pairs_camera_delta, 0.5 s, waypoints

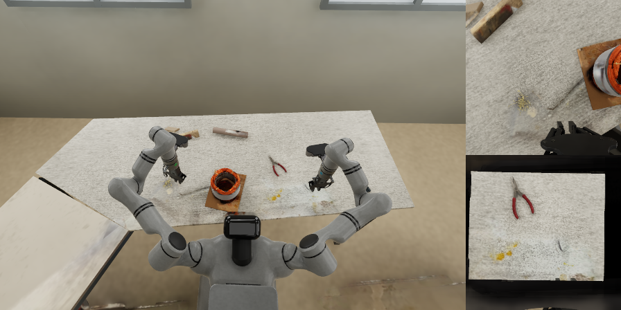R 374 152 1180, 0 54 84, 99 -13 8, 22. L -243 113 1167, -1 54 84, 91 36 -22, 15. Camera 1196, 0 -54 -84

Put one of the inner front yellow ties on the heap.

R: position x=+0 y=+0 z=+0 grip=-1 | L: position x=+166 y=+21 z=-4 rotation rx=-0.3 ry=+13.5 rz=+20.6 grip=-1
